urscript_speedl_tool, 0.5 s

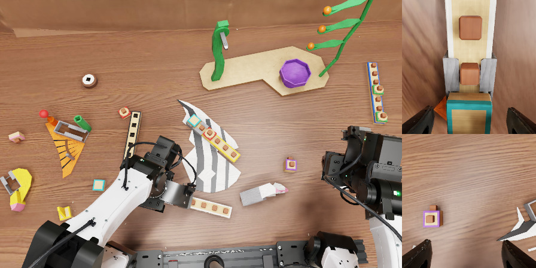R 331 713 188, 6 87 49, 99 0 -13, 57. L -119 846 132, -1 100 -1, -25 -1 -97, 60. Camera 888, 0 94 34, 100 0 0

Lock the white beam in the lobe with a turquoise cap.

speedl(in_tool([0.000, 0.000, 0.000, 0.00, 0.00, 0.00]), a=5) # right
rq_move(100) # right
speedl(in_tool([0.003, -0.003, -0.004, 0.00, 0.01, 0.00]), a=5) # left
rq_move(255) # left
